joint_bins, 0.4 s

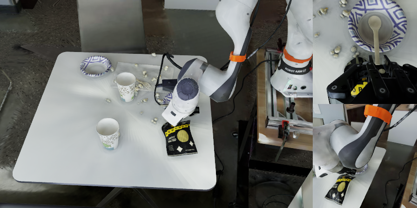R joints 24 33 22 -112 -39 119 -33, 441 323 60, 9 -43 -90, -97 -23 2, 26. Camera 351 1224 1105, 14 -66 -73, -98 -20 0

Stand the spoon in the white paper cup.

128 130 127 128 126 130 129 76
